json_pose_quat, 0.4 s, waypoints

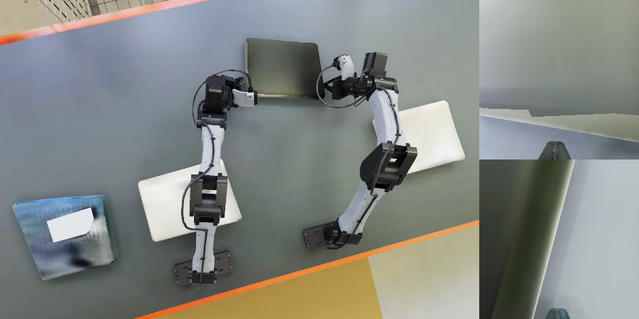R 509 -339 22, 34 39 -85, 19 -92 -34, 0. L 591 -45 26, 50 -69 -53, -71 2 -70, 0. Camera 338 123 1106, -1 -9 -100, -24 -97 9
{"right": {"position": [0.509, -0.339, 0.022], "rotation": [0.191, -0.961, -0.063, -0.192], "gripper": 0.000}, "left": {"position": [0.591, -0.045, 0.026], "rotation": [0.009, -0.502, 0.716, -0.486], "gripper": 0.000}}

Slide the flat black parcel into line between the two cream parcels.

{"right": {"position": [0.511, -0.330, 0.025], "rotation": [0.195, -0.959, -0.072, -0.195]}, "left": {"position": [0.587, -0.054, 0.026], "rotation": [0.004, -0.496, 0.719, -0.487]}}
